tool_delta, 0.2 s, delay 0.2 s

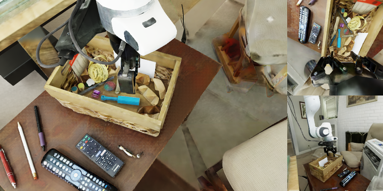R -27 409 254, 1 100 -6, 13 6 99, 69. Camera 545, -1 89 45, 100 1 0

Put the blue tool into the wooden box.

R509505464498502500515
